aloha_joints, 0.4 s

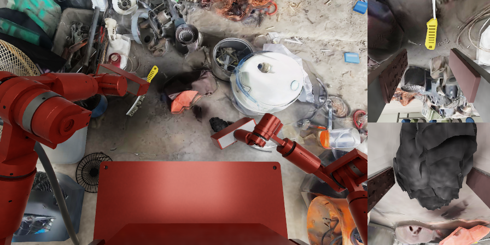R joints 139 -76 -153 -83 39 76 -153, 392 -145 17, 33 19 -92, -50 87 0, 82. L joints -28 113 -103 86 -19 -2 -160, 569 200 147, 47 -23 -85, 44 90 1, 46. Camera 189 31 943, 24 -1 -97, 1 -100 1
[-0.484, 1.974, -1.790, 1.499, -0.335, -0.040, -2.794, 0.49, 2.421, -1.319, -2.671, -1.442, 0.675, 1.333, -2.671, 0.87]

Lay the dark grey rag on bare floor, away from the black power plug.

[-0.484, 1.974, -1.790, 1.499, -0.335, -0.040, -2.794, 0.49, 2.421, -1.319, -2.671, -1.442, 0.675, 1.333, -2.671, 0.67]
